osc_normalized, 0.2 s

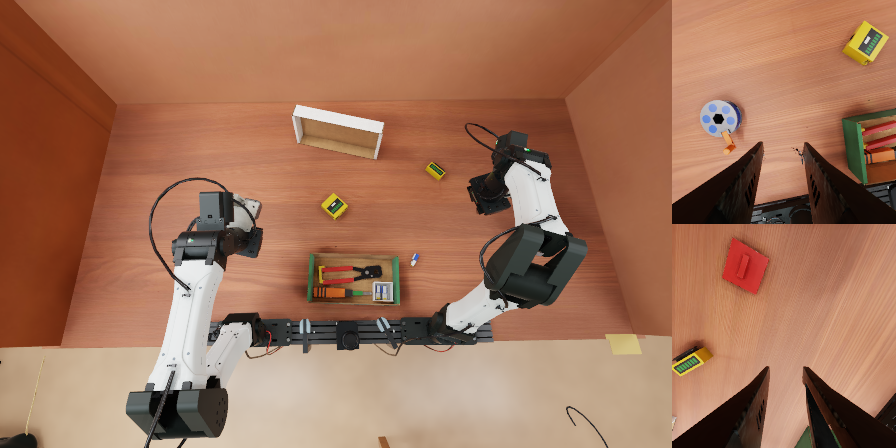R 333 -373 99, -1 -11 -99, -97 -26 4, 35. L 234 240 150, 33 -8 -94, -25 -97 -1, 41. Camera 39 25 878, 30 0 -95, -1 -100 0

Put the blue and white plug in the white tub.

[-0.099, 0.115, 0.004, 0.015, 0.007, 0.138, 0.23, 0.000, 0.000, 0.000, 0.000, 0.000, 0.000, 0.14]
